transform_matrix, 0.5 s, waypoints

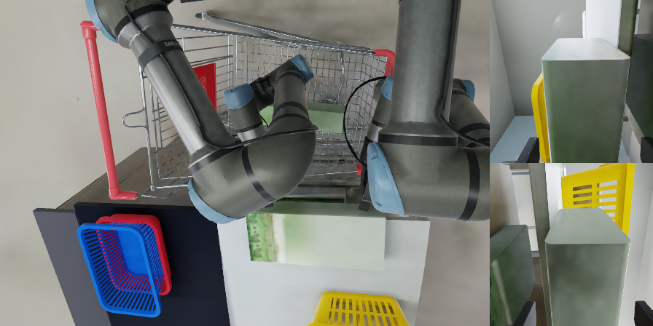R -599 -58 15, -97 23 2, 2 2 100, 87. L -601 179 10, -98 -22 3, -3 -2 -100, 87. Camera -123 3 872, -38 25 -89, -10 -97 -23
right matrix: -0.229 0.024 -0.973 -0.599 -0.973 0.021 0.229 -0.058 0.026 0.999 0.018 0.015; gripper: 0.087
left matrix: -0.216 -0.025 -0.976 -0.601 0.976 -0.020 -0.216 0.179 -0.014 -0.999 0.029 0.010; gripper: 0.087

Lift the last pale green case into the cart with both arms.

right matrix: -0.229 0.027 -0.973 -0.656 -0.973 0.022 0.229 -0.058 0.028 0.999 0.021 0.018; gripper: 0.088
left matrix: -0.217 -0.027 -0.976 -0.659 0.976 -0.022 -0.216 0.179 -0.015 -0.999 0.031 0.014; gripper: 0.088
